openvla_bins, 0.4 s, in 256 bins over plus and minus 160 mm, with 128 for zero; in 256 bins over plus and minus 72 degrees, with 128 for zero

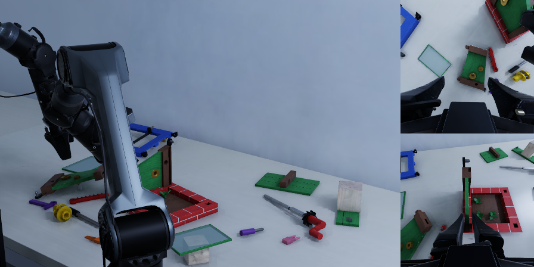R -151 78 1375, 51 58 64, 65 22 -73, 19. L -308 27 1471, 22 90 37, 13 35 -93, 99. Camera 577, 0 -95 -31

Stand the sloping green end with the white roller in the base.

170 115 88 114 111 132 48 132 147 126 122 140 141 254
